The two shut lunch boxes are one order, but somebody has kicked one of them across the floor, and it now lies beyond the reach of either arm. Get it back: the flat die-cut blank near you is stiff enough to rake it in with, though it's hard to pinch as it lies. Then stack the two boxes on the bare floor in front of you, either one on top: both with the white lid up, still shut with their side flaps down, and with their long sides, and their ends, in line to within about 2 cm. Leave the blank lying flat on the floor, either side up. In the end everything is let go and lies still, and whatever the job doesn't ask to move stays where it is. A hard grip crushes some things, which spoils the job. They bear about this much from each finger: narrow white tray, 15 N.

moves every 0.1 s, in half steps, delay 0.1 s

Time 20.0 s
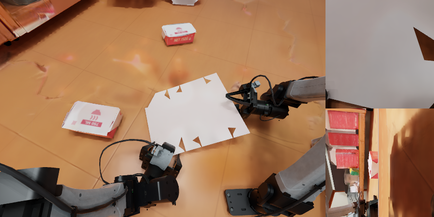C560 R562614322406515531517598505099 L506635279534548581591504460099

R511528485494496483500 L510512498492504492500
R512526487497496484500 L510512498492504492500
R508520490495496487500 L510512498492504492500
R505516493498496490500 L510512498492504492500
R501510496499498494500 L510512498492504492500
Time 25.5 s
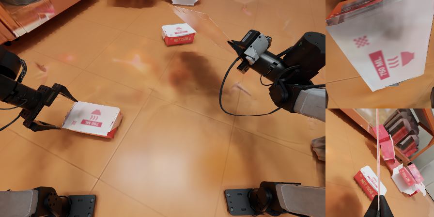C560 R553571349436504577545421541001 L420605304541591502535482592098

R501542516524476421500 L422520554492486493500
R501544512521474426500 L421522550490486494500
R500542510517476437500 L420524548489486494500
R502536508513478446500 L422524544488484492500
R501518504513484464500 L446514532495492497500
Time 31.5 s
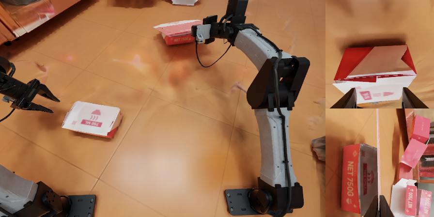C560 R537597410432534565489408537001 L401612315550587496518495598044

R515486456489500498500
R520468434483500498500
R526452412477504497500
R530444401474508495500
R522438393472522496500
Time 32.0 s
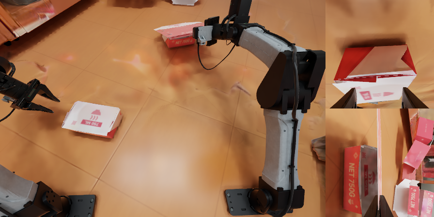C560 R539594401433539563487410542001 L401612315550587496518495598044

R513438389471534496500
R493444393471544498500
R472448402474550502500
R459460415476552503500
R457468425476552503500
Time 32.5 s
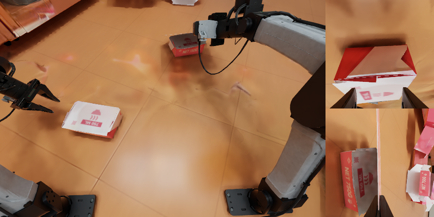C560 R535584382449551570493417556001 L401612315550587496518495598044

R464474436477554505500
R468480439477556505500
R470480437475556508500
R469478433473554510500
R468470417474548512500
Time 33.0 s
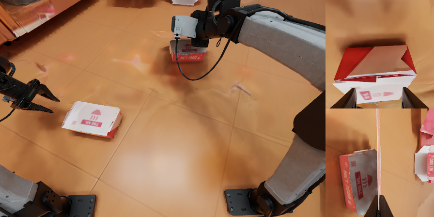C560 R521579374469557576508422562001 L401612315550587496518495598044

R462466402476542513500
R466472383484528512500
R469474368488518513500
R477478358492512512500
R480480361496510511500
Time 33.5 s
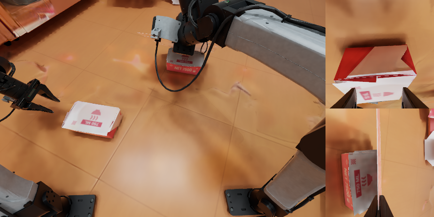C560 R511576355479562575517427566001 L401612315550587496518495598044

R479482365498508511500
R479484367498506511500
R484482368498504511500
R487482368500504510500
R490482369501504512500
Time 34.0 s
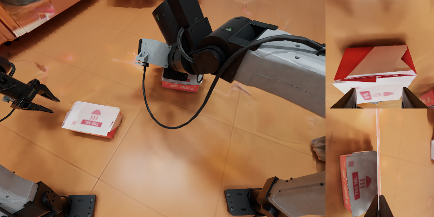C560 R504576329479564574515427567001 L401612315550587496518495598044

R492480371501504512500
R492480379501504512500
R494480387501506512500
R496480405503506512500
R498480416503508514500
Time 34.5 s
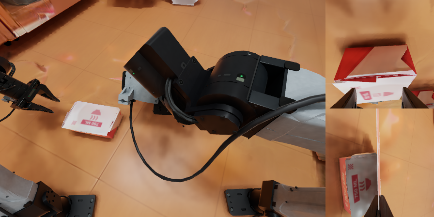C560 R498576304476565572512428568001 L401612315550587496518495598044

R501478438503506514500
R500476451503504514500
R506474472503504514500
R509474486501506516500
R514472497517502513500
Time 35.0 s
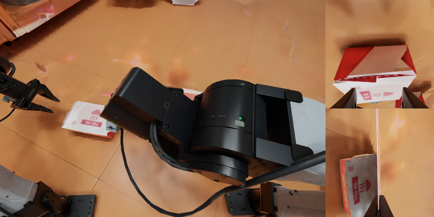C560 R495576295476564573511427568001 L401612315550587496518495598044

R515472505531498510500
R519468510544494505500
R512454518555492506500
R545446547548494512500
R583444572538498516500
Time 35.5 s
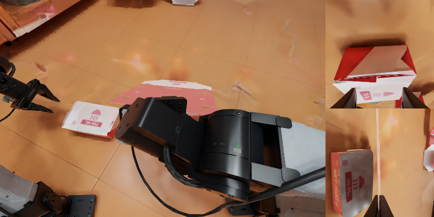C560 R500582295475554580501417556001 L401612315550587496518495598044

R619444595529500520500
R632446606525500521500
R624456598520492518500
R612466592519484514500
R606472590519480514500
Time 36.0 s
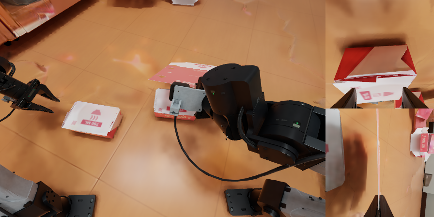C560 R531581317483548586508414550001 L401612315550587496518495598044

R603472588521478512500
R599466587523476511500
R597462589525474511500
R596468592526472509500
R596468594526472507500
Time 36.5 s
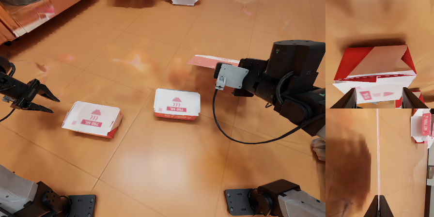C560 R562587336483549585512415552001 L401612315550587496518495598044

R589462589531474503500
R581450589537474502500
R558470567541476499500
R542492552542478495500
R514526526543482493500
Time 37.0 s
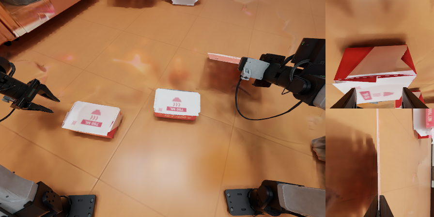C560 R583595350477546586513414549001 L401612315550587496518495598044

R497556507541484493500
R491560496538488494500
R492556493532492495500
R494544491524494497500
R495538487518496498500
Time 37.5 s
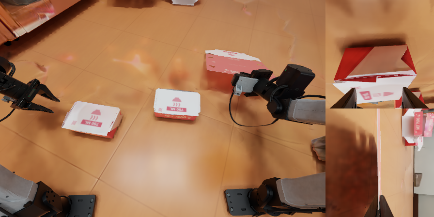C560 R583610352474531591507406534001 L401612315550587496518495598044

R497520486512498499500
R497508486506498501500
R497500486
R497498488
R497498488
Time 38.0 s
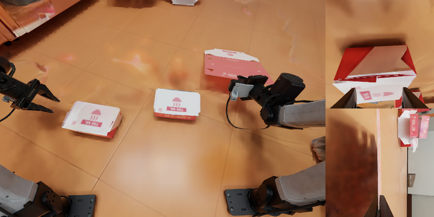C560 R582613352473528592506405530001 L401612315550587496518495598044

R497498488
R497498488
R498496492
R499496494
R499496496
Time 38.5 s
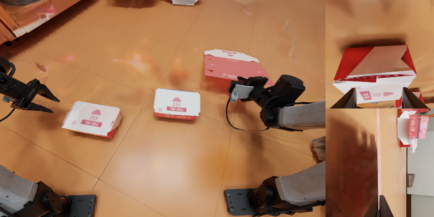C560 R582614350473527592506405530001 L401612315550587496518495598044

R497496497
R498496498
R498496500
hold
hold
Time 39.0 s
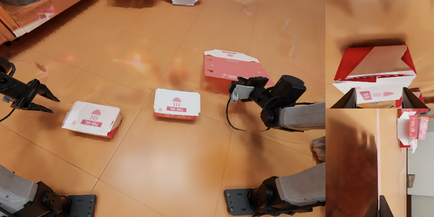C560 R582613350473527592506405530001 L401612315550587496518495598044

hold
R500498502500500502540
R500498502500500502540
R501514504488500503529
R501526506477500505505
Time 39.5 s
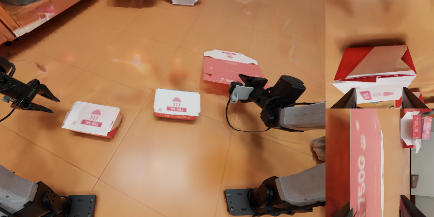C560 R582616349472530591508406534041 L401612315550587496518495598044

R502538510464500506500
R505540513460500507500
R504546509457500507500
R503560503451500509500
R500572500447500510500
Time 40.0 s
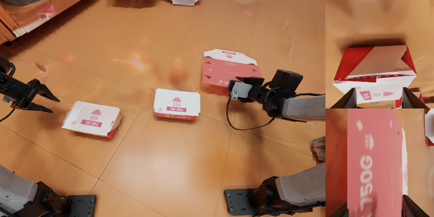C560 R582622350470550581513418555043 L401612315550587496518495598044

R502580498445500510500
R495562468453500508500
R490538443462500506500
R485510430470500504500
R484484428478500503500
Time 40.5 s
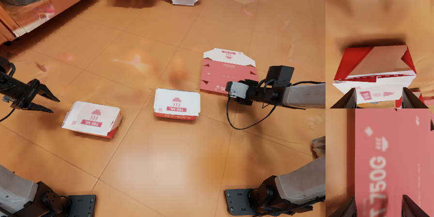C560 R581632344466569563518438577043 L401612315550587496518495598044

R485432450484498501500
R484400465486498501500
R476384475486498501500
R469378478486498501500
R443408465480498502500
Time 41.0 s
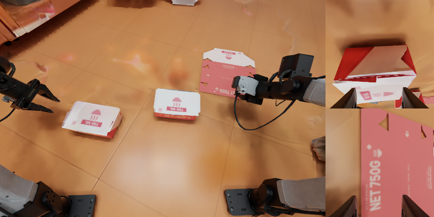C560 R578612338464572560518443580043 L401612315550587496518495598044

R427434455476498503500
R405466447474500504500
R392480448474502504500
R385484451478504503500
R384484456482506502500
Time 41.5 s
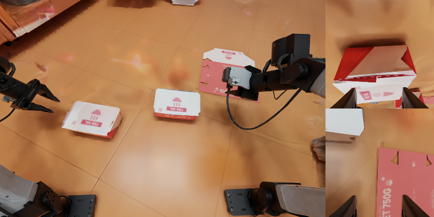C560 R556604327459579546515457589043 L401612315550587496518495598044

R385482462484510501500
R386480466486510501500
R385478470488512503500
R383478472488512503500
R381484473486512503500
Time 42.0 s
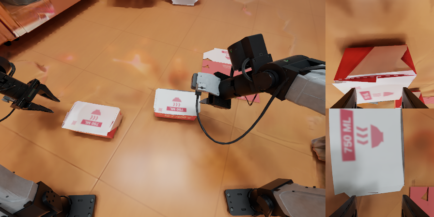C560 R530601316456583535514468594043 L401612315550587496518495598044

R380490475484512503500
R378496474484512503500
R376496474484510503500
R374500476484510503500
R373506479485510505500
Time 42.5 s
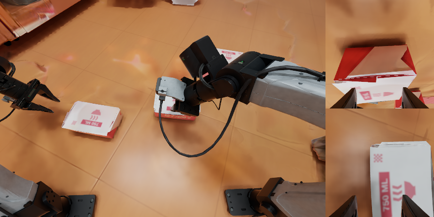C560 R504601307454585525515480597043 L401612315550587496518495598044

R373518483485508505500
R372526485485508505500
R369538492485506505500
R366546496485506507500
R366552496485504507500
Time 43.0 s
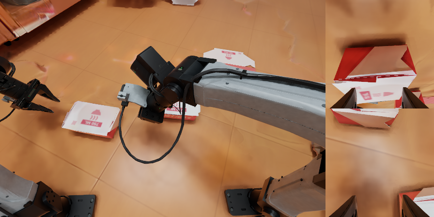C560 R480607302454587515517493598043 L401612315550587496518495598044

R362554495486502509500
R398532500490500510500
R437514502496500511500
R470496504500500508500
R475490509504500509500
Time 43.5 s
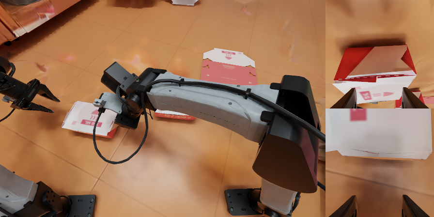C560 R465616300453588508519501598043 L401612315550587496518495598044

R478490511506498509500
R478490513506498509500
R480490511506498507500
R484494510505498505500
R489500506
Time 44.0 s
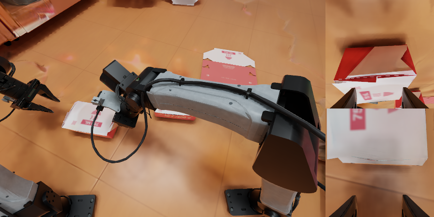C560 R463613301450586510519500598043 L401612315550587496518495598044

R498510502
R502512500
R504510499
R504506499
R504504499
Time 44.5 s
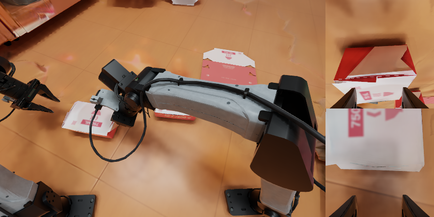C560 R462614302449586510519500598043 L401612315550587496518495598044

R502504500
R502504500
R502504500
R502502500
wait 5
R498528502 L504528501
R493554506 L511554502
R493554506 L511552502
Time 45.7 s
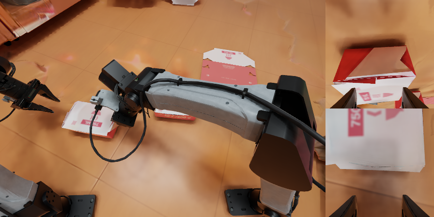C560 R462616302449586510518500598043 L401615314549587496518494598044

R493560506 L511554504
R492548508 L512550510
R488540509 L515552505
R490530508 L513542503
R487524507 L515532503
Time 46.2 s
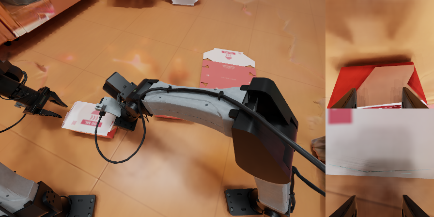C560 R461627302451587509518500598043 L403624314549587495519495598044

R483518506 L519524502
R485516505 L520520500
R480508504 L522514497
R473494506 L522506497
R471486506503500505500 L520502496
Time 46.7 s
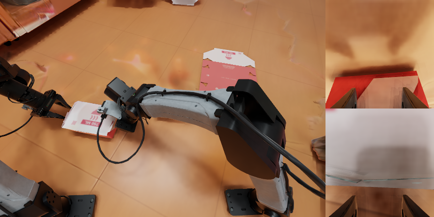C560 R460631303452587508518501598043 L405628315549587495519495598044

R472484504 L522498497
R478490501 L522494497
R481494498 L522492497
R487496497 L516488499
R487494495 L514486497
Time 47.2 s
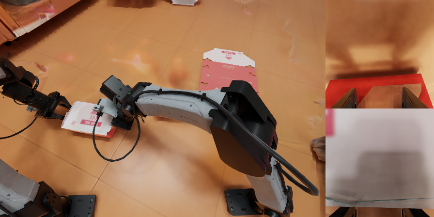C560 R457631305451587509518500598043 L407630314549587495518496598044

R487490495 L514484497
R487490495 L513484495
R487490495 L513484495
R487490495 L511486495
R485490495 L512490497
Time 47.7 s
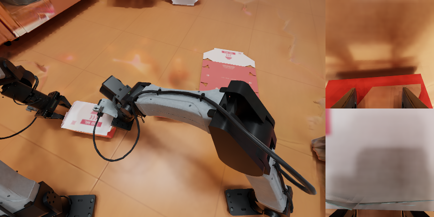C560 R457631304452587509518500598043 L408628315548587497517494598044

R485490497 L509496496
R485488499501500506500 L509500494
R486490501501500506500 L509500494
R486490501501498506500 L509500496
R486490501502498508500 L507498496
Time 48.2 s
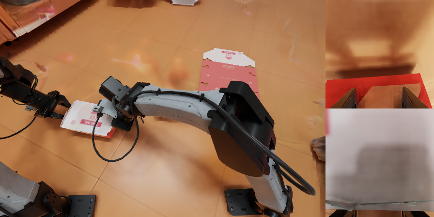C560 R457631304453588509520501598043 L408628315548588497517494598044

R486490501504498507500 L507498496
R486490501504498507500 L507498496
R486490501504498507500 L507498496
R486490501504498507500 L507498496
R486490501503498505500 L507498496
R488490501503498505500 L507498496
R488490501503498505500 L507498496
R488490501503498505500 L505498497
R488490503503498505500 L505498497
R488492501503498505500 L505498497
R488490501503498505500 L505498497
R488486503503498505500 L505492497
R490480502503498505500 L503488497
R490466502503498505500 L503474497
R490452500503498505500 L503460497
R490434500503498505500 L503444497
R492418500501498506500 L505432497
